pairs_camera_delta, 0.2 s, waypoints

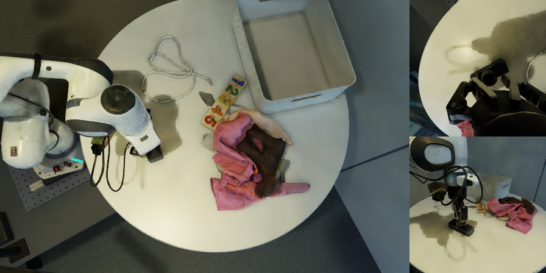R -184 9 1028, 0 26 97, 20 -95 25, 71. Camera 1056, 0 -26 -97

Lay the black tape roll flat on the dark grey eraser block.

position x=+1 y=-17 z=-62 rotation rx=+0.0 ry=-0.3 rz=+0.0 grip=-1
